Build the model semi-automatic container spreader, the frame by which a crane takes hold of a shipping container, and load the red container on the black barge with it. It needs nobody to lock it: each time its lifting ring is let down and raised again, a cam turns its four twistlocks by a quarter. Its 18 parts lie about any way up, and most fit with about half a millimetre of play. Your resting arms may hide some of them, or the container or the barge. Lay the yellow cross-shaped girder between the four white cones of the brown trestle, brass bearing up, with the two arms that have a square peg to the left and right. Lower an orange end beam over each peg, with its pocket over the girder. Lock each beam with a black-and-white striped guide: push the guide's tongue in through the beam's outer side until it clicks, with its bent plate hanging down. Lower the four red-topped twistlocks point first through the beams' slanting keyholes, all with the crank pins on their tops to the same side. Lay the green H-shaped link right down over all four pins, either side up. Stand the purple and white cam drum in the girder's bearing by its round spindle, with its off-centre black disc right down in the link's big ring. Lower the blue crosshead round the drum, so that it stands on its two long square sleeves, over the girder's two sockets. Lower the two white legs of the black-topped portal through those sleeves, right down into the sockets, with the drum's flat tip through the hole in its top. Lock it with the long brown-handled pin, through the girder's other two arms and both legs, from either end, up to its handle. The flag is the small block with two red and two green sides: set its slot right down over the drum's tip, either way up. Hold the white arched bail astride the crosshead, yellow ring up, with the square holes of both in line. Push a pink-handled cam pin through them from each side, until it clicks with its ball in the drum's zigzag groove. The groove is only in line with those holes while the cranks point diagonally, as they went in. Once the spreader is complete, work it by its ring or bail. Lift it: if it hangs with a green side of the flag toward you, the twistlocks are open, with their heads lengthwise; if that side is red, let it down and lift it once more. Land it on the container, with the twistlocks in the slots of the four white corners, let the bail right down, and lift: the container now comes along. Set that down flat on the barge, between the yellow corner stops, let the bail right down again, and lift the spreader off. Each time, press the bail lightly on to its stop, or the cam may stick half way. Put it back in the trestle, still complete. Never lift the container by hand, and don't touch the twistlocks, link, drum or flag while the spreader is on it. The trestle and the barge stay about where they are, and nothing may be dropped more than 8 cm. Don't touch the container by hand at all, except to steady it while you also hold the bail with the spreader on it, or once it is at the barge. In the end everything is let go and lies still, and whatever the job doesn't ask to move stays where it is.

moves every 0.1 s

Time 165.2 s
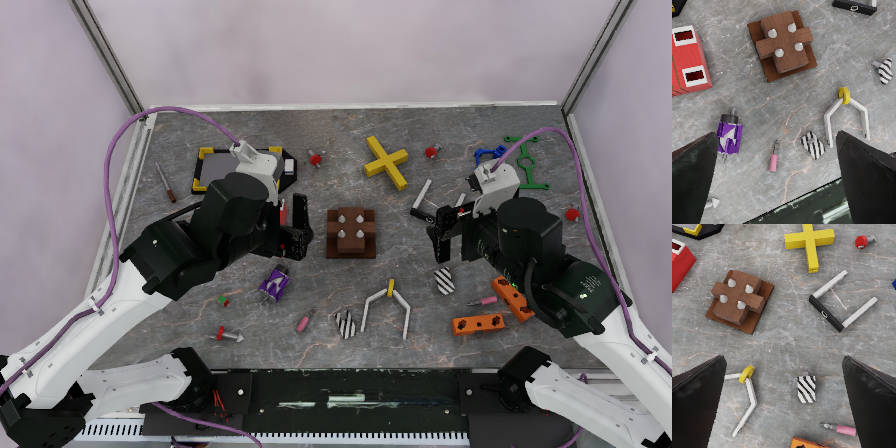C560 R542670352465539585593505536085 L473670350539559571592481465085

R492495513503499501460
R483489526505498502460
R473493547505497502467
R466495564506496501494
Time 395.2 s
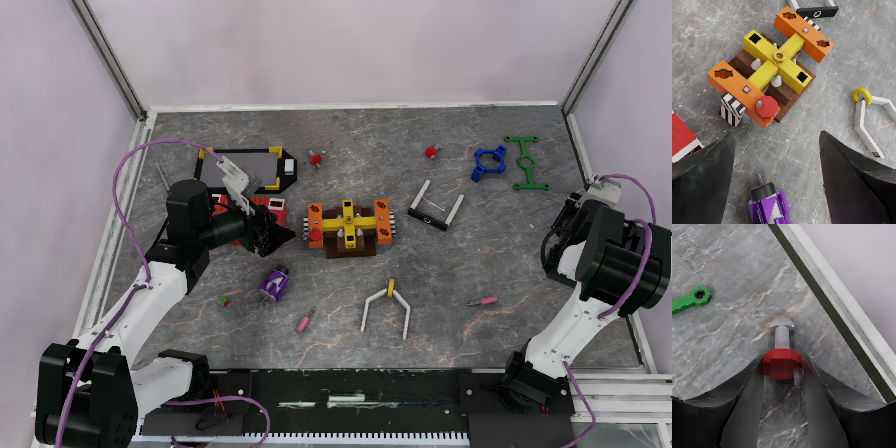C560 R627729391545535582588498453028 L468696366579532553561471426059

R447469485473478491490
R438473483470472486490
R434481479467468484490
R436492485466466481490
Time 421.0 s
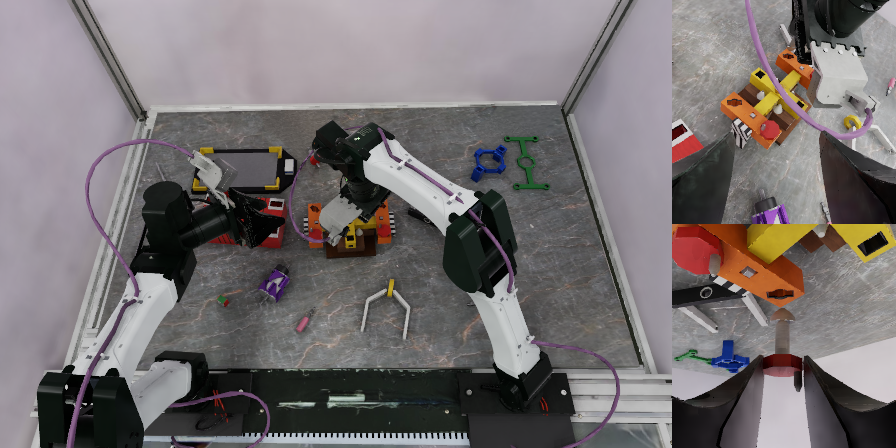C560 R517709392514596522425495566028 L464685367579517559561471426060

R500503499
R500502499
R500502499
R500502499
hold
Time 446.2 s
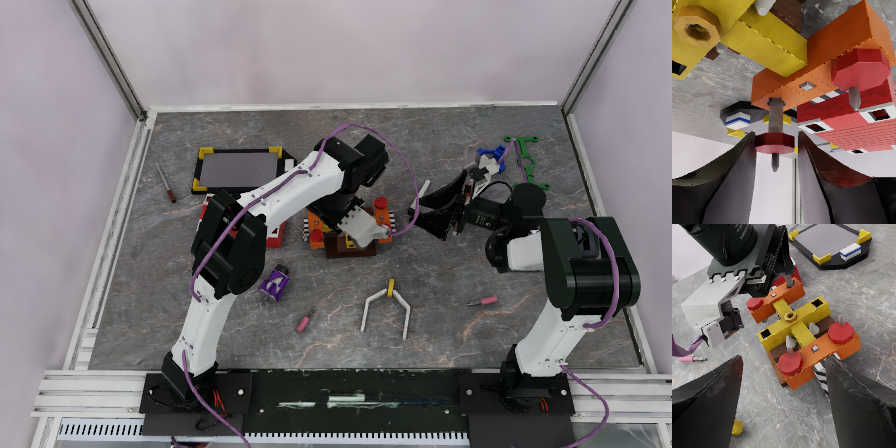C560 R532700377406496535532534589060 L481716388481596520434502425028

hold
L498499500
L498498500
L498497500
L498497500
L498497500
L498497500
L498497500
L499497500
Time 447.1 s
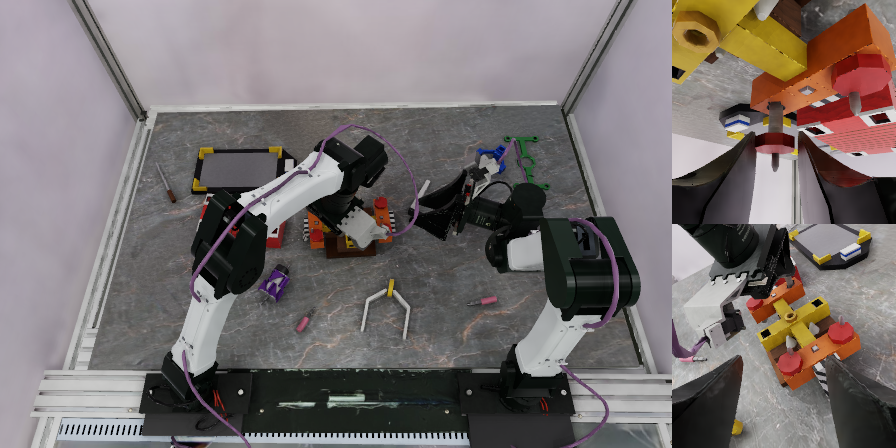C560 R532700377406496535532534589060 L481717388482596519434502425028

L502502501501499500509
L504506502502499499500
L506509503502499498500
L506508503
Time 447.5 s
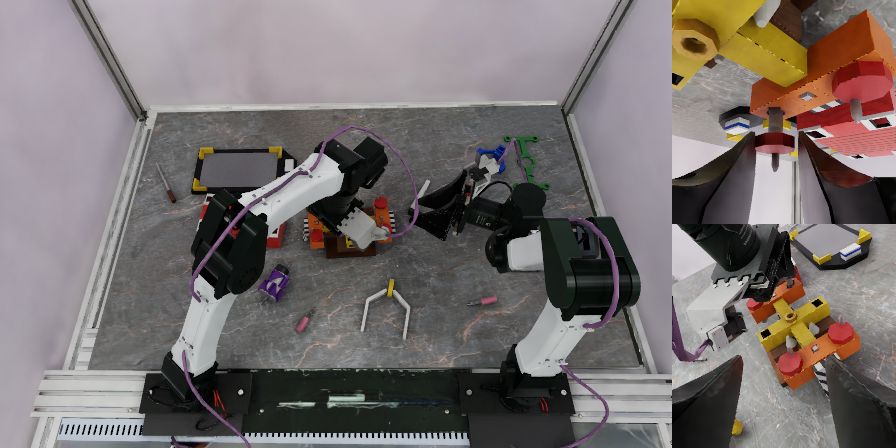C560 R532700377406496535532534589060 L481718388482596520434503425028

L506507503
L505509502
L505510502
L504510501501500500500
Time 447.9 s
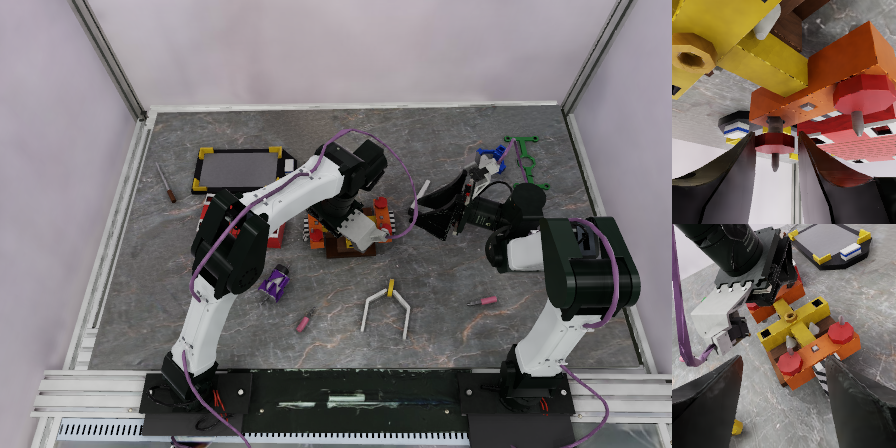C560 R532700377406496535532534589060 L481720388482596520434503425028

L502509499500500500500
L502508498
L502507498
L502504499
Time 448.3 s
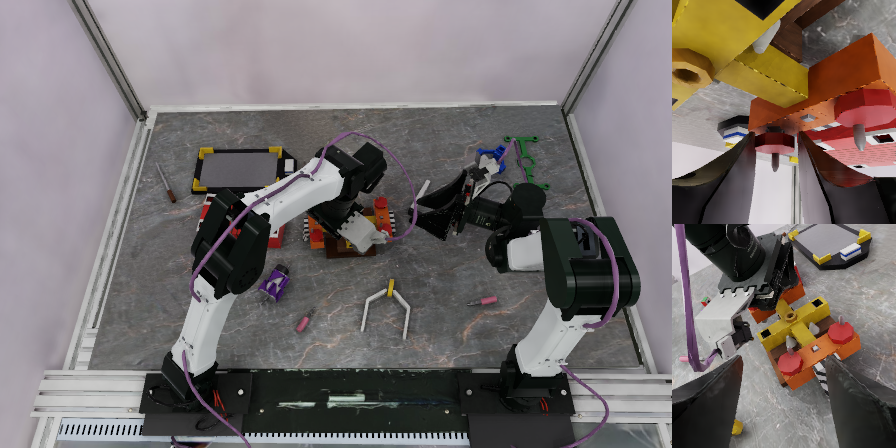C560 R532700377406496535532534589060 L481722388482596520434503425028

L503502499
L502502499
L502502499
L502502499
L501502499
L501502499
L502502499
L501501499
L501501499
L501501499
L502501499
R504497503495502500500 L501501499500500500528
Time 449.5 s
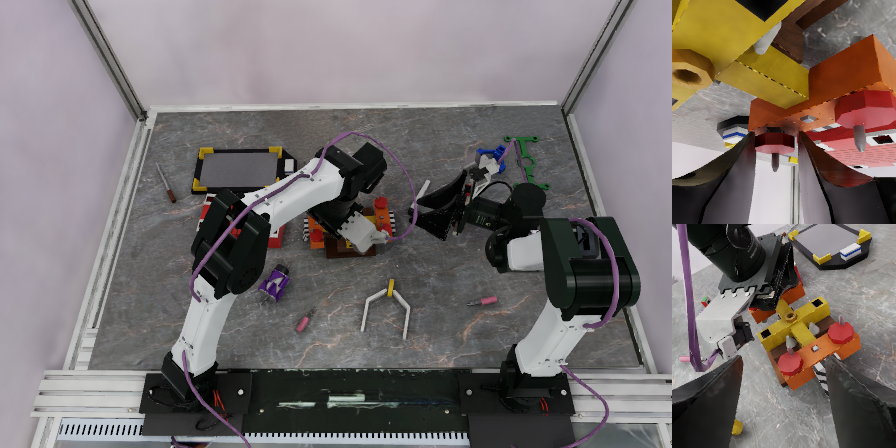C560 R532700377406496535532534589060 L481722388482596520434503425028

R508494505490504499500 L499501500500500500528
R515480507488507499500 L499501501500500500521
R521466511489510498500
R527452511492513497500 L503494499501501499500
